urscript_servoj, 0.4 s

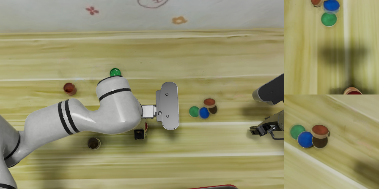R joints 9 105 -80 -120 -143 -122 170, 224 -299 80, 8 4 -100, 42 -91 0, 45. L joints -62 -104 130 90 117 87 -163, 262 19 70, -1 -14 -99, -99 10 -1, 45. Camera 157 32 863, 23 -3 -97, -11 -99 0
servoj([0.1578, 1.8339, -1.4016, -2.0987, -2.4875, -2.1323, 2.9712]) # right
rq_move(75) # right
servoj([-1.0897, -1.8125, 2.2694, 1.5706, 2.0421, 1.5243, -2.8389]) # left
rq_move(75) # left

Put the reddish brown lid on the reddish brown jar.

servoj([0.4110, 1.8967, -1.5019, -1.7969, -2.5354, -2.0313, 3.2133]) # right
rq_move(74) # right
rq_move(73) # left
